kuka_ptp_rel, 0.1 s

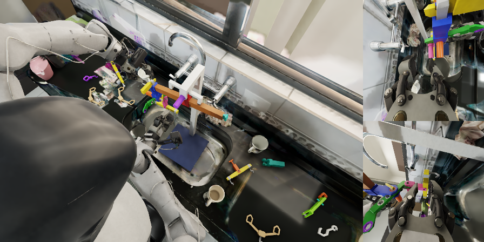R joints -53 -92 13 -87 20 16 -68, 449 135 158, 99 14 4, 6 -19 -98, 27. L joints 117 58 -85 -85 31 -39 55, 479 262 264, 25 -75 -62, -96 -10 -26, 28. Camera 149 -174 931, 35 28 -89, 62 -78 0

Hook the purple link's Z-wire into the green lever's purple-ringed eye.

R: PTP_REL {A1 -1.20, A2 -0.04, A3 0.82, A4 -0.51, A5 -1.75, A6 0.62, A7 0.74}
R: GRIP(28.4)
L: GRIP(28.7)
